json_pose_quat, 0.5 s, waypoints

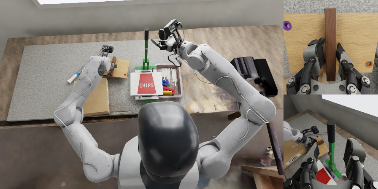R 594 -43 377, 65 74 -18, 74 -67 -8, 54. L 623 237 71, 46 -10 -88, -20 -98 1, 22. Camera 57 57 1015, 34 -1 -94, -6 -100 -1
{"right": {"position": [0.594, -0.043, 0.377], "rotation": [0.287, -0.711, -0.288, -0.573], "gripper": 0.054}, "left": {"position": [0.623, 0.237, 0.071], "rotation": [0.028, 0.965, -0.097, 0.244], "gripper": 0.022}}

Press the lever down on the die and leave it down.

{"right": {"gripper": 0.055}, "left": {"position": [0.528, 0.192, 0.161], "rotation": [0.140, 0.895, -0.307, 0.293], "gripper": 0.008}}
